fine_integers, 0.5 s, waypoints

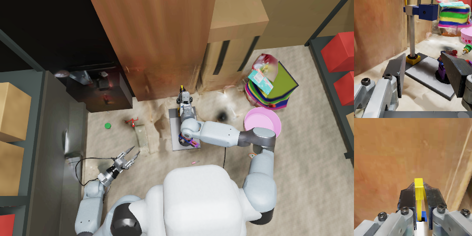R 646 -38 352, 95 2 -30, 2 -100 -1, 10. L 315 263 286, 66 -74 -11, -74 -67 0, 43. Camera 51 38 1493, 34 -2 -94, -11 -99 -1
64610,-3817,35188,-25112,-120,-18502,990,31549,26264,28607,18303,-8184,16439,4252

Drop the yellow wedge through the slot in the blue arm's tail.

64873,-4073,35496,-25898,142,-17823,0,31578,26261,28619,18296,-8188,16448,4271
